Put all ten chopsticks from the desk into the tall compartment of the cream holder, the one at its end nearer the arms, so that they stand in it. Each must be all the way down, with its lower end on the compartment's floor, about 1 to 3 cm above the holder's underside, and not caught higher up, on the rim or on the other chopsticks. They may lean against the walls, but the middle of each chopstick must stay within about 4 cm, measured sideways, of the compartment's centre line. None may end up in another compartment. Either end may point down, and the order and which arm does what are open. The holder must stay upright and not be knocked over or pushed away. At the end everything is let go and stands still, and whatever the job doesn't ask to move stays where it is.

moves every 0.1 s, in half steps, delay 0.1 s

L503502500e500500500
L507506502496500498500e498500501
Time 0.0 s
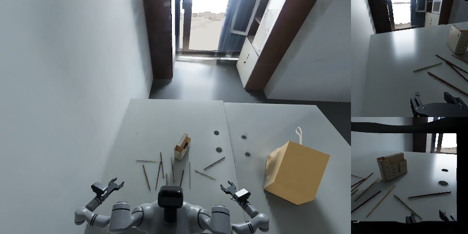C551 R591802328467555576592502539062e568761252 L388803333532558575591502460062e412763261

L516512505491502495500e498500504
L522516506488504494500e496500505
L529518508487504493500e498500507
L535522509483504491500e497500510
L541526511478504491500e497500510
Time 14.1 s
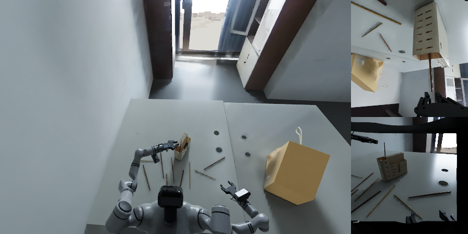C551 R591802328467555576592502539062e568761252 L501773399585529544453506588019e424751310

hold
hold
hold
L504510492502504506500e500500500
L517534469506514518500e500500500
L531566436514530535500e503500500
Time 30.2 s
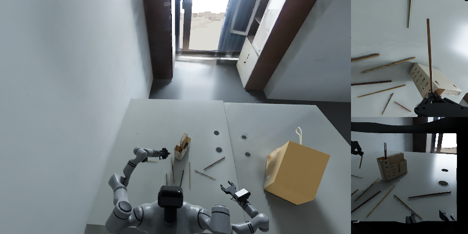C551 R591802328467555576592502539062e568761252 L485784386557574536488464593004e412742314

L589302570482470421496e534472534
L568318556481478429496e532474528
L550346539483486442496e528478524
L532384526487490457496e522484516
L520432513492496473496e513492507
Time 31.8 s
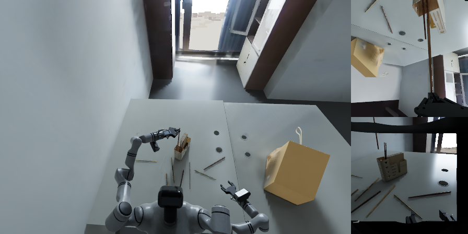C551 R591802328467555576592502539062e568761252 L505732403585529544452505588004e421735322

L503566500
L504560502
L504566502
L503562500
L499560498
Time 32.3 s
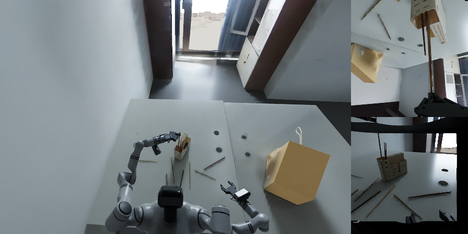C551 R591802328467555576592502539062e568761252 L506750404585529544453505588004e423742318

L492564499
L492552499
L496548501
L498558501
L499552498
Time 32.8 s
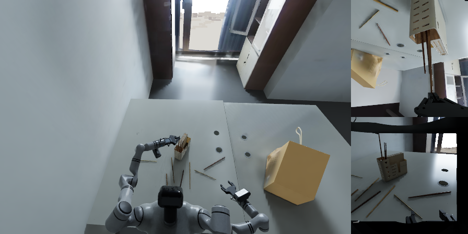C551 R591802328467555576592502539062e568761252 L505765404585529544453504588004e426746315

L502548499
L498558501
L500548497
L503528500
L502526503
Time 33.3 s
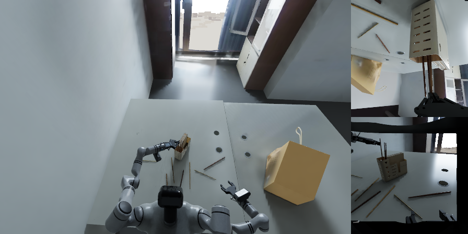C551 R591802328467555576592502539062e568761252 L505777403585529544453505588004e428747314

L501526502
L503514500
L500504500499500498514e491496502
L500498500499500498507e488498501
L484488502
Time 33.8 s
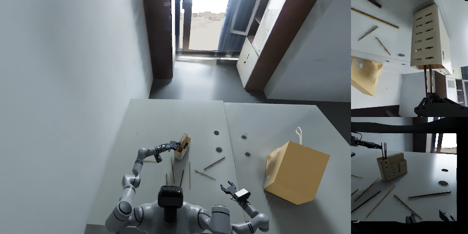C551 R591802328467555576592502539062e568761252 L506782403585529543453506588009e429746315

L478484497
L465472487501498502508
L454462480501498502509
L464480490501500502506
L483498501
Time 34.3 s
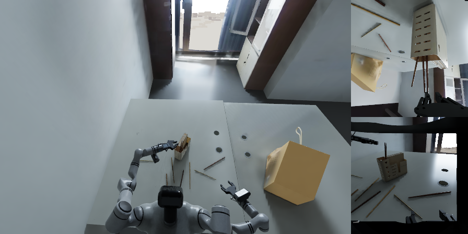C551 R591802328467555576592502539062e568761252 L499775400585529544452506588019e422749311

L496500501
L498496501
L497496502
L497496502
hold
hold
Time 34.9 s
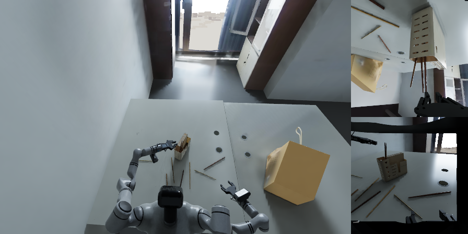C551 R591802328467555576592502539062e568761252 L498775400585529544453506588019e422749311

hold
L508504494500502503500e500500500
L529518472503512510500e504500502
L553540444507524522500e512498506
L574558416509536531500e517494509
L583574391512548539500e524492515
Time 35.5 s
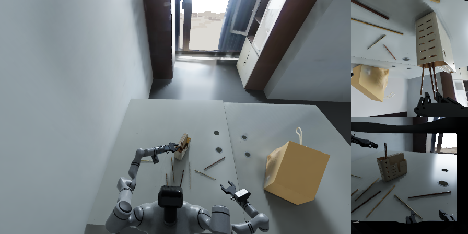C551 R591802328467555576592502539062e568761252 L508782390586540532467496594019e424748312

L576588376517556548500e529488518
L560600365520562553500e531488517
L535606362524566555500e534488514
L506610370529570558500e534488514
L481608383532572558500e537486515
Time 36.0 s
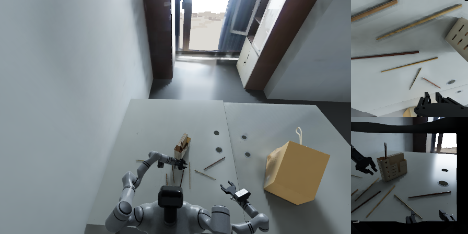C551 R591802328467555576592502539062e568761252 L519807359568573501524476594019e430745316

L458598409534570557500e537486512
L442584434535568556500e537486512
L434568460537566552500e536486510
L433550481535564546500e533486507
L438534498533556543500e529488505
